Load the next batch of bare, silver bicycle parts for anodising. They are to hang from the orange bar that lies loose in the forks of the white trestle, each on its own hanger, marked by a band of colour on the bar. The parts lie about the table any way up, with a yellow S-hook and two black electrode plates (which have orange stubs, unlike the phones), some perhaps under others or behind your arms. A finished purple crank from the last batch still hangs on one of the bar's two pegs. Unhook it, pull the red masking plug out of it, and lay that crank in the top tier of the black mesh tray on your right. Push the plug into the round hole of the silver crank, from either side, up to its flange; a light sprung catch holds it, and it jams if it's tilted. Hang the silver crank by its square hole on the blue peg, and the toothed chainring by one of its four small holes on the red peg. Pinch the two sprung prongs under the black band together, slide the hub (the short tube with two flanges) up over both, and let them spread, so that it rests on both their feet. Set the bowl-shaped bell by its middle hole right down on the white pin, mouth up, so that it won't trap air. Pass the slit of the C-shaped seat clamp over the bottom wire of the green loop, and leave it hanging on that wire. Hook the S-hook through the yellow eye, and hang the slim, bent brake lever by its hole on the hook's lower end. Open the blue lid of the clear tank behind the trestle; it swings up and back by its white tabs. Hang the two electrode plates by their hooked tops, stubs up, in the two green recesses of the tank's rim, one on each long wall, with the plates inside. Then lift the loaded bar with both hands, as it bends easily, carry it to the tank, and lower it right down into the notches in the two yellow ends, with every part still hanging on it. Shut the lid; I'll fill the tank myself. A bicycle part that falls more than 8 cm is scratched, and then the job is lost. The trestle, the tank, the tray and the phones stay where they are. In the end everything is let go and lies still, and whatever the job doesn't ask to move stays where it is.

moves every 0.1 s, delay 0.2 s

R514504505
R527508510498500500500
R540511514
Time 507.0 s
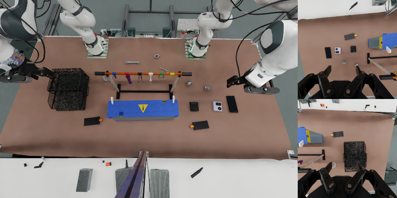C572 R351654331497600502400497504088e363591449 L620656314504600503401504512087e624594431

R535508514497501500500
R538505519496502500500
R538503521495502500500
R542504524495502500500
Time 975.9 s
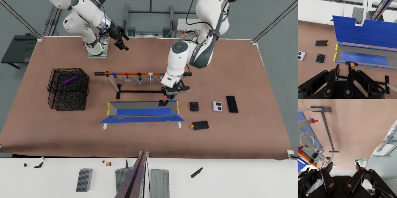C572 R464667402559581497503502600085e336594480 L537688311504596471401499485036e594600432

L532509487505481507500
L524508489504484506500
L526512486504482506500
L528515483504480506500
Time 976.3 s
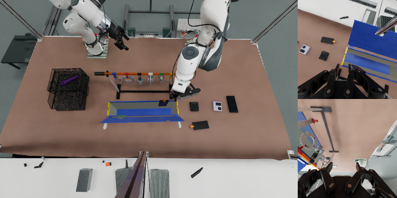C572 R464667402559581497503502600085e336594480 L548690307504597474405496468036e596600430

L519514485504485505500
L521518480504483505500
L522523476504480505500
L525528472504477505500
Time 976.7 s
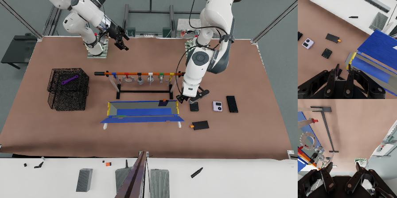C572 R464667402559581497503502600085e336594480 L556692305504598478412493453036e597601428

L527531467504475505500
L525534465504475505539
L523535464504475505539
L521538463504475505540
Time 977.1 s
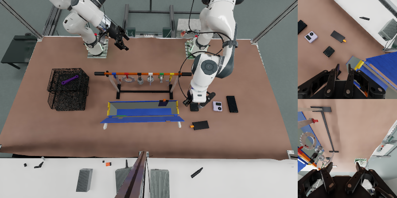C572 R464667402559581497503502600085e336594480 L566699301503599484427491433037e597603423

L519540462505475505538
L518542462505475505525
L516544462504476505512
L509535468503483503500
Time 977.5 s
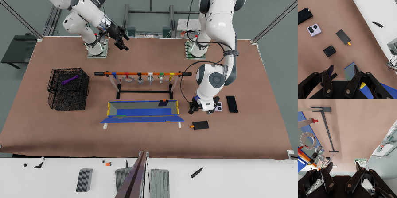C572 R464667402559581497503502600085e336594480 L574708294501599489447492416087e594609416

L507537469503483503500
L506538469503482504500
L504533471503485505500
L508539470503484505500
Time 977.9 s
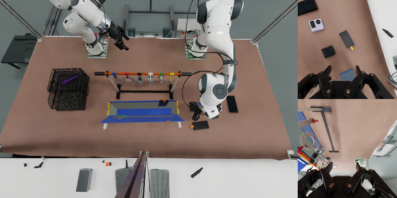C572 R464667402559581497503502600085e336594480 L579717289501600493464493407087e593617408

L510543469503483505500
L507539471503485505500
L509543470503484505500
L508543469503484505500
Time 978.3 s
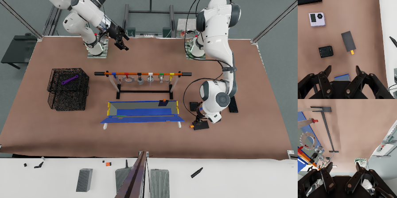C572 R464667402559581497503502600085e336594480 L584726284499600495480495402087e593624401

L508542470503484505500
L504534475502489504500
L503531477501491504500
L501528480501493504500e512532479
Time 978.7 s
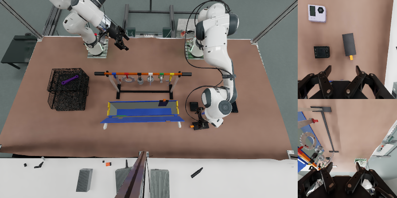C572 R464667402559581497503502600085e336594480 L589735279497600498496498400087e595631395

L500526482501493505500
L501525483502493505500
L503523483501494504500
L502522484501495503500
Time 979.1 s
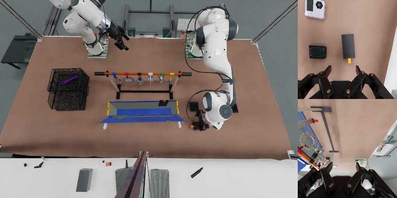C572 R464667402559581497503502600085e336594480 L590739276495600498503498400087e597636392

L500521485501496503500
L498521487501496504500
L498521487501496504500
L498520488501497504500
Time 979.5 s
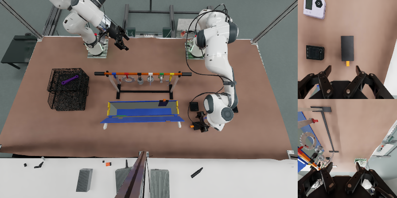C572 R464667402559581497503502600085e336594480 L593742274495600499508499400087e599639389

L497518489501498504500
L495516490501498504500
L494514491500499504500
L493513492500499504500
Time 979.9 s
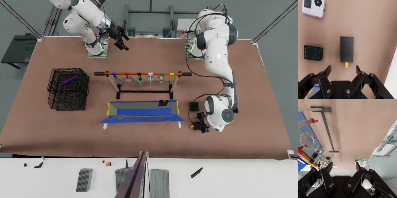C572 R464667402559581497503502600085e336594480 L594743273495600499510500401087e599641388

L494513493500499504500
L494513493500499504500
L496512493
L496508493
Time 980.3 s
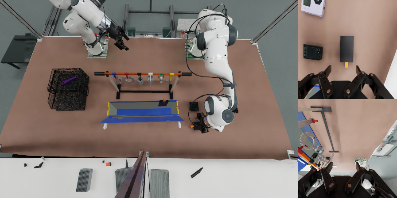C572 R464667402559581497503502600085e336594480 L593745273493600499511500401087e600643388

L497502494
L497498496
L498495498
L500496500
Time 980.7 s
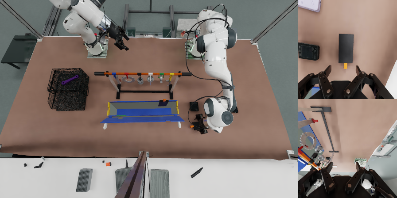C572 R464667402559581497503502600085e336594480 L592748271492600499512500401087e600646386

L501498502
L502499502
L502500503
L502500503
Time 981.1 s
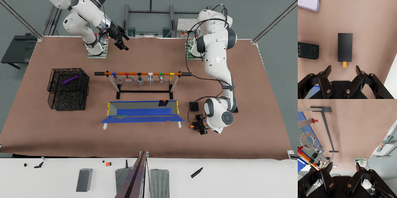C572 R464667402559581497503502600085e336594480 L592747270491600499512500401087e601646386

L501500503
L501500503
L501500503
L501500503
L501499502
L500498502
L500498501
L499497501
L502508500
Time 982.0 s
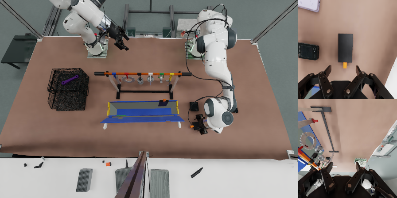C572 R464667402559581497503502600085e336594480 L592747271491600499511500401087e601646386

L504517499
L505524498
L503527496
L501527493
L499526491
L499521490
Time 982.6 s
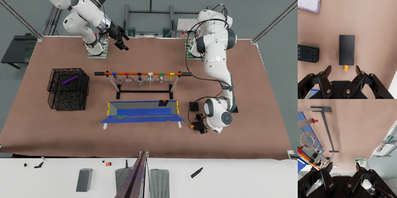C572 R464667402559581497503502600085e336594480 L594752272492600501511502401087e601647386

L499518490
L498517489
L498517489
L498518489
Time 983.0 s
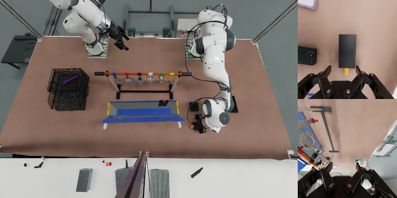C572 R464667402559581497503502600085e336594480 L594756273492600501511502401087e600649385

L498517488
L498514488
L498511488
L498509487
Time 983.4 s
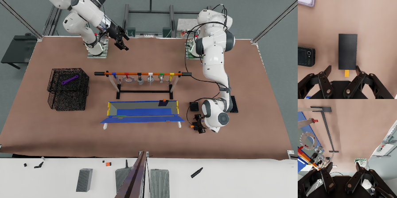C572 R464667402559581497503502600085e336594480 L594758273492600501511502401087e600650385

L498508487
L498508487
L498507488
L497504489
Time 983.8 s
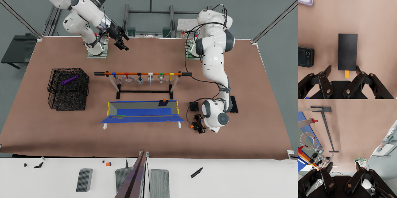C572 R464667402559581497503502600085e336594480 L594759273492600501511502401087e601651385

L497500492
L497497495
L498496498
L499496500
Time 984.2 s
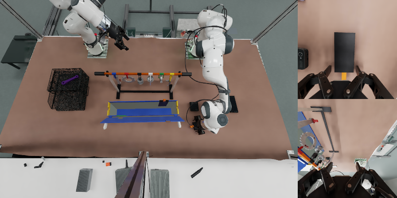C572 R464667402559581497503502600085e336594480 L593761270491600499511500401087e601654384

L500498502
L501499503
L501499503
L501499503
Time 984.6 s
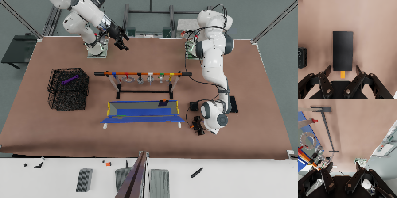C572 R464667402559581497503502600085e336594480 L593761269491600499511500401087e602655384

L501499503
L501499503
L501499503
L501499503
L500499504
L500501503
L500503503
L500502503
L499502502
L499501501
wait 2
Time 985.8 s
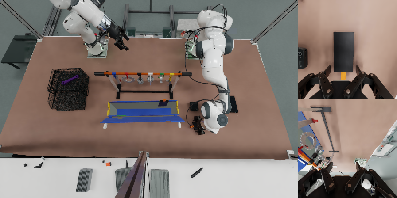C572 R464667402559581497503502600085e336594480 L593761270491600499511500401087e602655384

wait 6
L499500501500501499460
L500500500500501499460
L500500500500501499460
L502500500500500499460
L502500500500500499460
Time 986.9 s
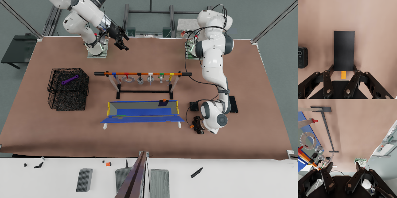C572 R464667402559581497503502600085e336594480 L593761270491600499511500401066e601655384

L502500500500500499460
L502500500500500499460
L502500500
L502500500
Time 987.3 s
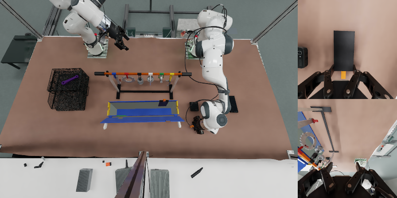C572 R464667402559581497503502600085e336594480 L593761270491600499511500401067e601655384

L502500500
L502500500
L502500500
L502500500
L502500500
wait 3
L500493500
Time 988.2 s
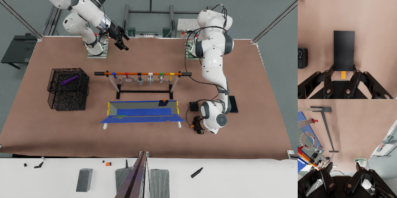C572 R464667402559581497503502600085e336594480 L593762270492600499511500401067e601655384

L500486500
L499471500
L498456500
L497460502
L497470504
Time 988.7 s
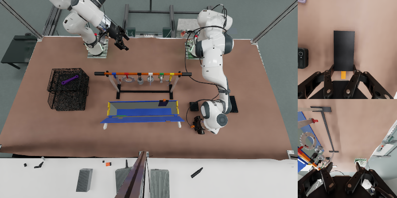C572 R464667402559581497503502600085e336594480 L594758269493600499511499401067e601653384

L498484505
L498494506
L498498505
L497497504
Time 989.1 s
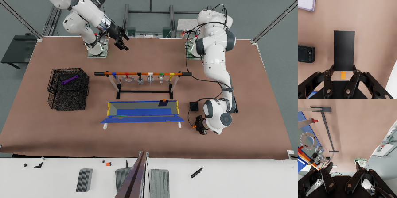C572 R464667402559581497503502600085e336594480 L594751269493600498511499401067e601650385

L497496503
L497495502
L498495502
L498497501
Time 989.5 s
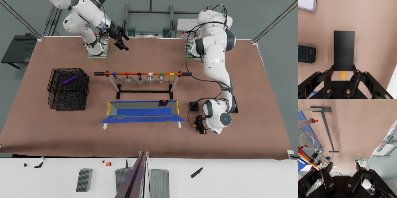C572 R464667402559581497503502600085e336594480 L594751270493600499511500401067e601649385

hold
hold
L499502500
hold
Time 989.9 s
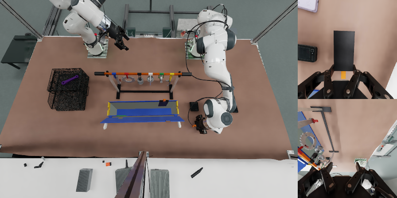C572 R464667402559581497503502600085e336594480 L593750270493600499511500401067e601648385

hold
L501500498
L501500498
L501500498
L501500498
L501500498
R511508500501501500460 L498486502
R523516500502501500460 L495472507500501501490
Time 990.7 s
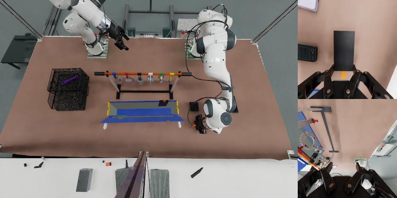C572 R464667402559581497503502600085e337593479 L593750270492600500511501401067e601647386

R534524499502502500460 L492459511
R532521497500502500470 L492465513
R525514496499501500486 L491463518
R517505495499500500494 L492462520501501500490
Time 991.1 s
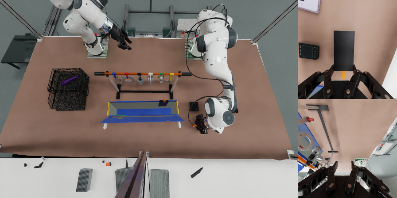C572 R469672403559581499505498600044e340592477 L591742270491600498511499401067e601643387

R511497496 L492459522
R508494496 L495468519
R507494497 L495466521502500500490
R506496498 L495465523
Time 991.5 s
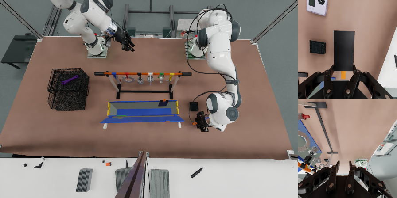C572 R471674402558581498505498600038e344591474 L588731274489599498510499400067e600635391

R505498499 L494461524
R503501499 L496470520
R501502499 L494467521
R500502498 L493466522501498500490
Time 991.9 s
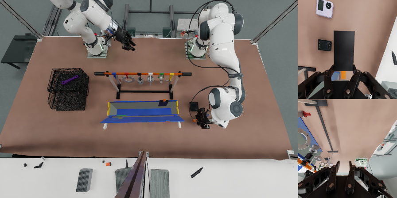C572 R473673402559581498504499600038e344591474 L586720279488599499508500400067e599627396

L492461524
L494469520
L493467522501497499490
L492466524501497500490
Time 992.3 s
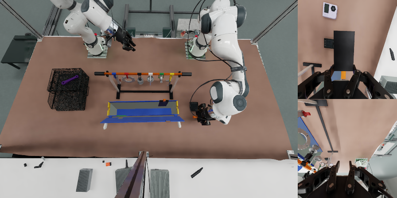C572 R473674401559581498505499600038e345591474 L583711283487599499507500400067e599620401

L490462527501497500490
L492470522501497500490
L491468524501497500490
L491468526501497500490
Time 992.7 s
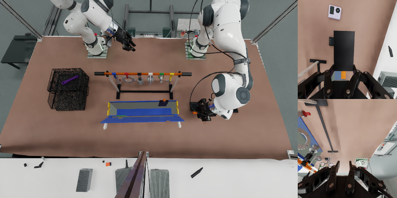C572 R473674401559581498505499600038e345591474 L580701289486599499506500400067e600614407

L489465528500497500490
L491472523500497500490
L490470525500497501490
L489469527501497501490
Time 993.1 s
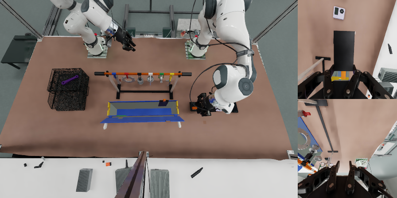C572 R473674401559581498505499600038e345591474 L576692295485599499506500400067e601608413

L488465530501496501490
L491472524501496500490
L489471526500497501490
L488472528500497501490
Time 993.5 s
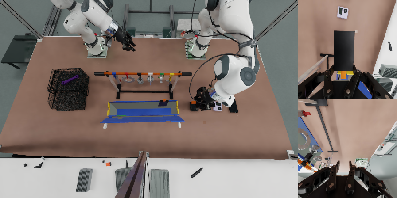C572 R473674401559581498505499600038e345591474 L572684302484599500505501400067e603603420

L485470532500497502490
L488475526501497501490
L487474528501497502490
L487474530501497502490
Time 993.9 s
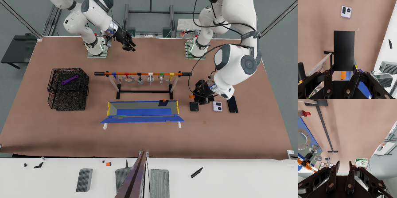C572 R473674401559581498505499600038e345591474 L568677310482598500505500400067e606598427

L484473533500496502490
L487478526500496502490
L485477529500497503490
L483478531500497503490
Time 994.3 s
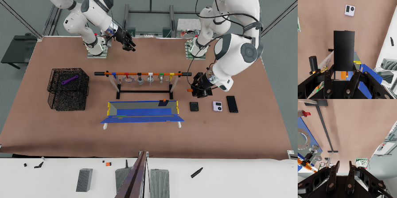C572 R473674401559581498505499600038e345591474 L563670318480598500504501400067e611595433

L480476534500497503490
L483480527500497502490
L481480529500497503490
L481481530500497503490
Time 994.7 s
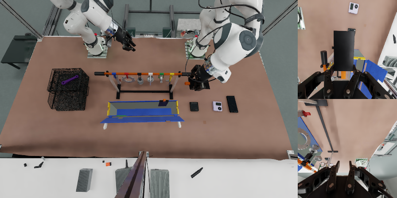C572 R473674401559581498505499600038e345591474 L558665327478598501503501400067e616592439

L478481534500497504490
L482484526499496503490
L481485528499496504490
L478487529499496504490
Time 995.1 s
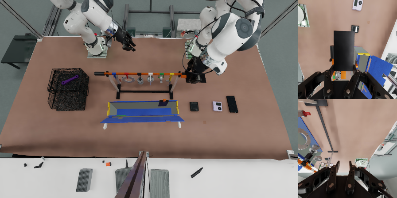C572 R473674401559581498505499600038e345591474 L553660337476597502502502400067e621590444

L474487533499497505490
L480489525499497504490
L478490525498496504490
L477492526498496505490
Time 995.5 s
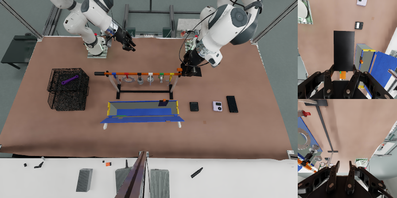C572 R473674401559581498505499600038e345591474 L546658347473596502501503400067e626589449

L473493531499496506490
L479494524499496505490e511499515
L478495525499496505490e510499515
L475496525499496505490
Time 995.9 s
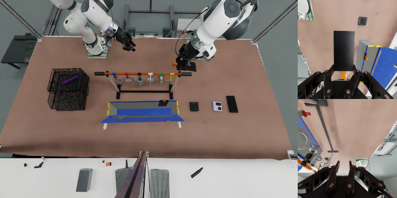C572 R473674401559581498505499600038e345591474 L539657356470595502500502400067e630589453

L471497529500496507490
L477497521501496506490
L475498522501496507490
L472500524502496508490
